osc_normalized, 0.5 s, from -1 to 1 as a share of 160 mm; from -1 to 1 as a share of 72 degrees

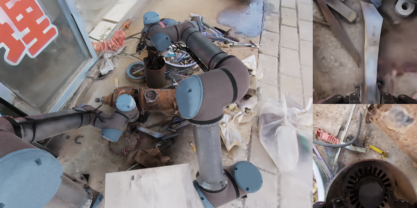R 652 -46 157, -2 -3 -100, -64 77 -1, 68. L 310 73 28, 9 -4 -100, -93 37 -10, 29. Camera -88 -36 924, 52 -1 -85, -4 -100 -2

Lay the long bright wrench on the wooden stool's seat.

[-0.008, -0.019, 0.347, 0.003, 0.001, -0.003, -0.55, -0.186, -0.103, 0.800, 0.010, 0.028, 0.052, 1.00]
